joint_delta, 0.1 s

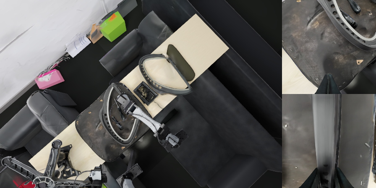R joints 16 128 121 -75 1 14, 450 -104 116, 14 3 -99, 3 -100 -3, 18. L joints 39 70 83 -89 42 68, 228 271 285, 56 -40 -72, -57 -82 1, 0. Camera 373 -160 1466, 6 -5 -100, -60 -80 0

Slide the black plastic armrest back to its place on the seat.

R518509508494497539496
